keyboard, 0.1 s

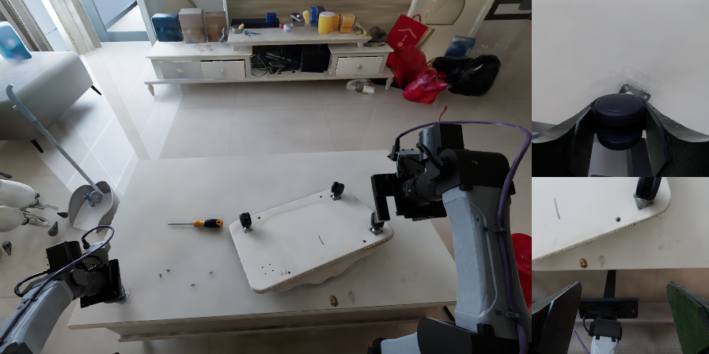R 303 504 335, -1 90 44, 100 -1 4, 87. L -455 758 242, -9 92 39, 96 -2 28, 48. Camera 800, -1 73 68, 100 1 0

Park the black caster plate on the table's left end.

L> f2 x13
